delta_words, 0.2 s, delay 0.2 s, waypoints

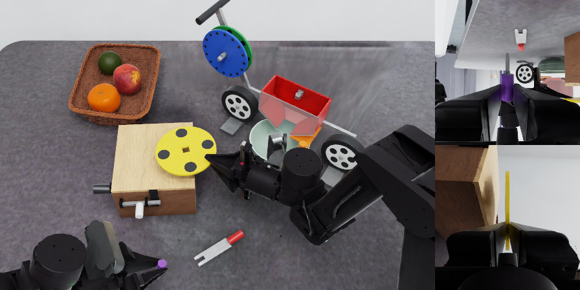R -6 616 465, -88 5 47, -6 -100 -1, 5. L -89 646 262, 80 46 39, -44 1 90, 14. Camera 753, 1 78 63, 100 -1 0

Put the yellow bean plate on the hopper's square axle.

R right 28 up 28 away 18 tipaway 9 ccw 3 tipright 11 close 5 L near 1 tipaway 0 close 14
